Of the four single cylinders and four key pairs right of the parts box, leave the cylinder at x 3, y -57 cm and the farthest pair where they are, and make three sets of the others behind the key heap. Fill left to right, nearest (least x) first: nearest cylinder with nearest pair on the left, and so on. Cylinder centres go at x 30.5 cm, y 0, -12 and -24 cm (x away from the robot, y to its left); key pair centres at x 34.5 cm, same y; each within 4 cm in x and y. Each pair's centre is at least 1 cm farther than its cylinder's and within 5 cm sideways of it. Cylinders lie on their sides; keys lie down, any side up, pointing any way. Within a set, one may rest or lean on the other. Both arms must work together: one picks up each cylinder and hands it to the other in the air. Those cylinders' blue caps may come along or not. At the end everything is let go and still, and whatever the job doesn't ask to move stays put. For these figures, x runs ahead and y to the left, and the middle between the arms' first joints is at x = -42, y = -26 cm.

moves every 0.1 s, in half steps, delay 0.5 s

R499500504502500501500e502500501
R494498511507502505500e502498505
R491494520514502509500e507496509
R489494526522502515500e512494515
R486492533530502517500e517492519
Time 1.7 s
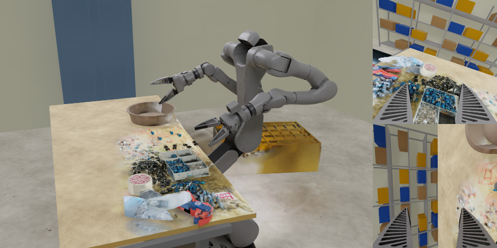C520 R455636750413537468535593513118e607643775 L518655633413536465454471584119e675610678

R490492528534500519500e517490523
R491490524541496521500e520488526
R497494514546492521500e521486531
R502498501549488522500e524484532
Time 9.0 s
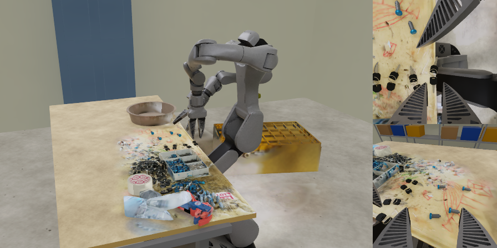C520 R491687752439565455440499580118e625623805 L515691719501600501596499528035e524552661

R491514495500500500460 L497512503
R486528493500500500460 L497520503
R483530494499502502460 L499522504500498500500
R485518495499502502479 L501514504e500494517
R489512496499500502488 L499514504e500492517
R494514500 L499514504
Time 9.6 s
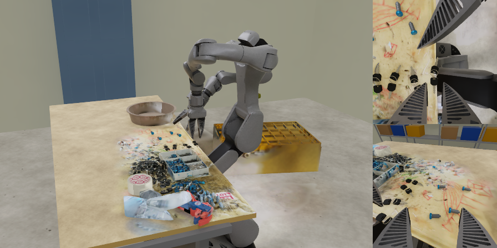C520 R491687752439565455440499580108e625623805 L515691719500600501596500528035e524552662

R496514499 L499516502
R496508499 L501512503
R494506498 L499510502
R494506498 L499512502
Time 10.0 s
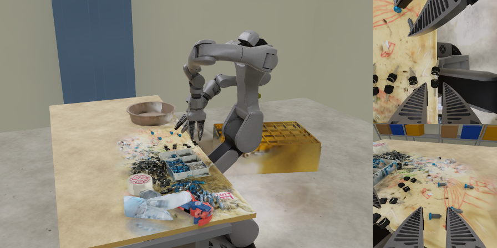C520 R489692751439566455441499580054e623626804 L514695719500600501596500528035e524554664

R494506500 L499510502
R496506501 L499510502e500498511
R496506499 L501510503e500498511
R496502499 L497504503
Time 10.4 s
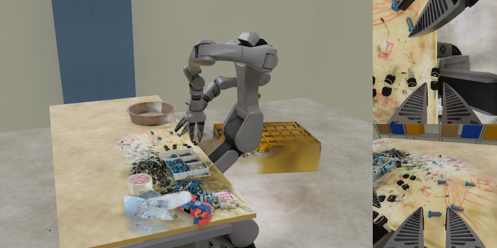C520 R489695751439566455440499580054e623626804 L514697719500600501596500528035e523554665

R496498501
R494498500
R494498498
R496496499
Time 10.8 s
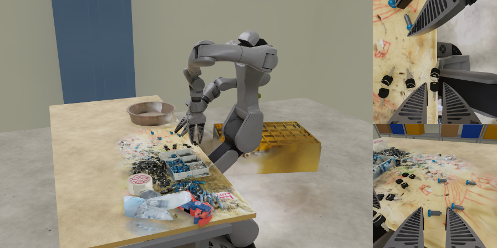C520 R489697751439566455440499580054e623627804 L515700719500600501596499528035e523555666

R496496499
hold
hold
hold
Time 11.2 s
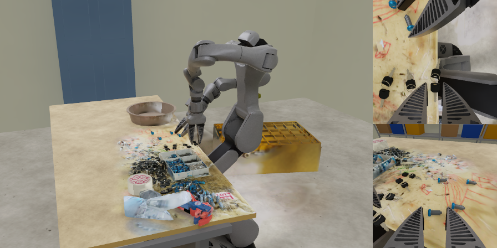C520 R489698751439565455440499580054e623627804 L514700719500600501596500528035e523555666

hold
L500500500500500500480
L500500500500500500480
L500500500500500500492
hold
L500500500500500500495
L500500500500500500495
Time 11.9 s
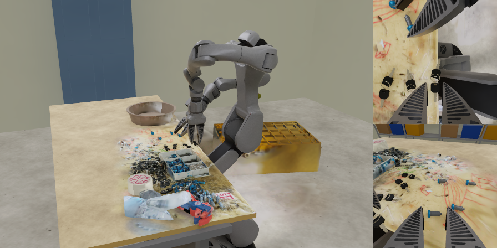C520 R488697751439565455440499580054e622627804 L514700719500600501596500528024e523555667

L500476500500500500505
L500454500
L501418496
L503394492
L497386490
L496386488
